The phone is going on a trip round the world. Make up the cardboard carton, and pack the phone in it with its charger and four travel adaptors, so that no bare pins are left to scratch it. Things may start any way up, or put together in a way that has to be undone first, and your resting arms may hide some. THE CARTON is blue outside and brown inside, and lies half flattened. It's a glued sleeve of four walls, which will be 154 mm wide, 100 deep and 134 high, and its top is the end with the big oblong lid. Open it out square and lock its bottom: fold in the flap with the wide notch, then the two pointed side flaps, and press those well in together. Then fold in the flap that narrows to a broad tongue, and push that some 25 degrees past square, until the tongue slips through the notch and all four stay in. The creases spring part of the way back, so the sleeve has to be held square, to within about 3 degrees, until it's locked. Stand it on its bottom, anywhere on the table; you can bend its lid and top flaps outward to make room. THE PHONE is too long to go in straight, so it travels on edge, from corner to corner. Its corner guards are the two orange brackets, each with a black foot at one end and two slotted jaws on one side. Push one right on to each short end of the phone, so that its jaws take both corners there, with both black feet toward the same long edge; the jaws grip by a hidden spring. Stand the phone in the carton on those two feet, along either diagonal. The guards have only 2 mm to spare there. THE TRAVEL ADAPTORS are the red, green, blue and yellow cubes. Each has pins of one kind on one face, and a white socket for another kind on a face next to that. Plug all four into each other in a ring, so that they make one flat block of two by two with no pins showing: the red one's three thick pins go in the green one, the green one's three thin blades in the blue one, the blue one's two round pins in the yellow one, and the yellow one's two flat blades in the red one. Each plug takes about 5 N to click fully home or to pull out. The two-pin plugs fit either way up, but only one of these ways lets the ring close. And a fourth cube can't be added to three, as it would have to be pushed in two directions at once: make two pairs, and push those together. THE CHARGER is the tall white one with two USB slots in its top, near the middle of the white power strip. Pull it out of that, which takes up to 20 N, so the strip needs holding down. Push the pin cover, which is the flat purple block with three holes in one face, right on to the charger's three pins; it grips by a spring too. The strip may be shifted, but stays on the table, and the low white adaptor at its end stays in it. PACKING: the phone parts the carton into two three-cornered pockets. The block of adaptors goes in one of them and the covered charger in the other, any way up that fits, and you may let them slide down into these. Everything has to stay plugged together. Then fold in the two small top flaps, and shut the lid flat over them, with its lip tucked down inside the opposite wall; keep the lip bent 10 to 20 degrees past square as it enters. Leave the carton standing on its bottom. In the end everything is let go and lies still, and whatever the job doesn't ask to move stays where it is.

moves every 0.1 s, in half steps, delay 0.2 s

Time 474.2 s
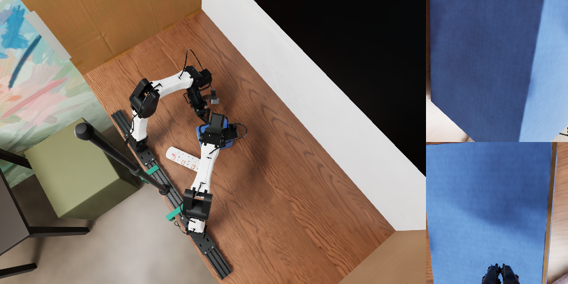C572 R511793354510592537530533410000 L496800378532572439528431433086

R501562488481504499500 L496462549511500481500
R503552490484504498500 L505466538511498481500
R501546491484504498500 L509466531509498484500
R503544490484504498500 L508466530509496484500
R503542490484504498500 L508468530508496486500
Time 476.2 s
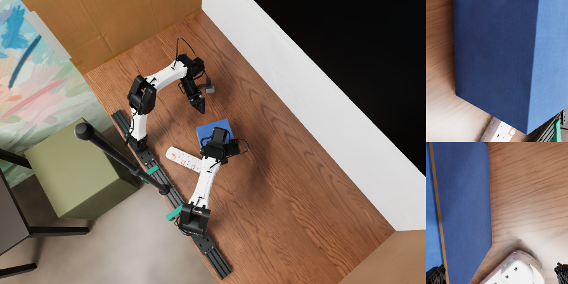C572 R513795335511596527528523407064 L493794388538572442521432430094

R503482472507498500530
R502484477507498500514
R501484478506498499500
R501484478
R501484478
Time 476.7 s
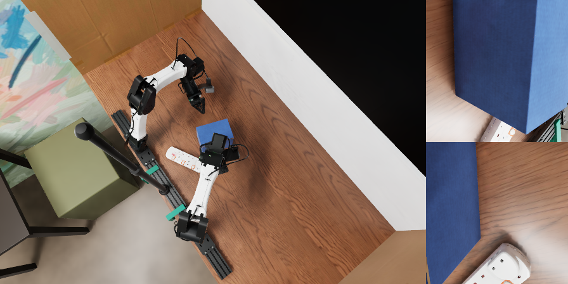C572 R512794329512595528528523407094 L493794388539572442521432430094

R501484481
R505484486
R504486491
R504488491
R504488491
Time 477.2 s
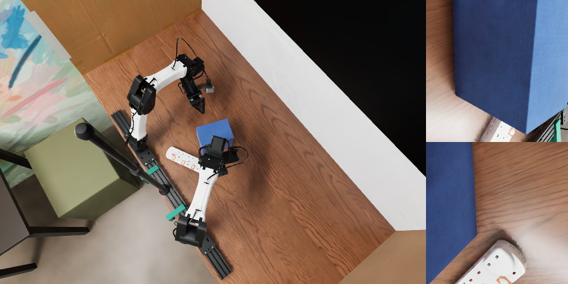C572 R511794326512595528529524407094 L493794388539572442521432430094

R504488491
R502488494
R500494497
hold
hold
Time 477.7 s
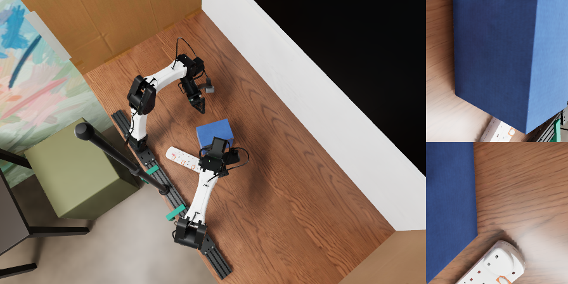C572 R512792326512594530529526408094 L493794388539572442521432430094

hold
hold
hold
hold
hold
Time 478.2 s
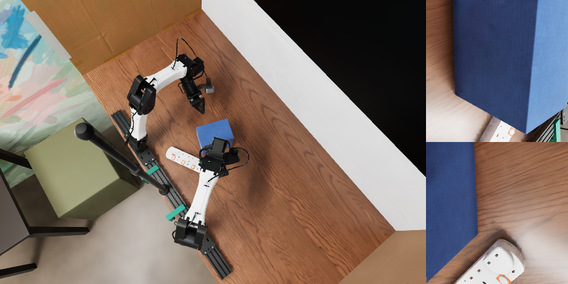C572 R512792325512595530529526408094 L493794387539572442522432430094

hold
hold
hold
hold
hold
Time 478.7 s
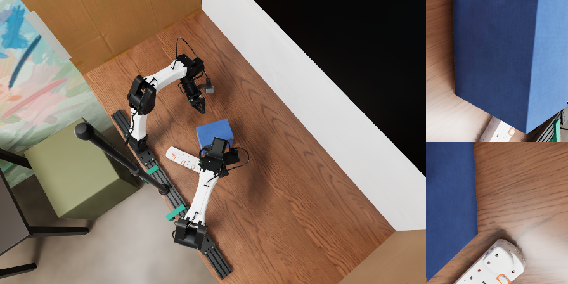C572 R512792325512595530529526408094 L493794387539572442522432430094

hold
hold
hold
hold
hold
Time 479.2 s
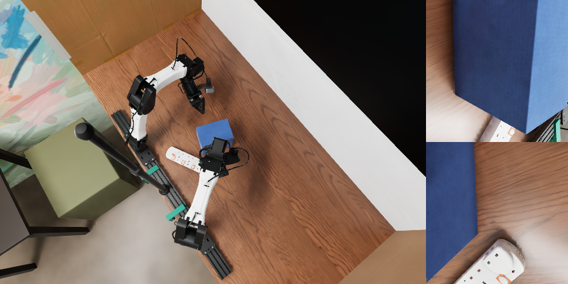C572 R512792325512595530529526408094 L493794387539572442522432430094

done
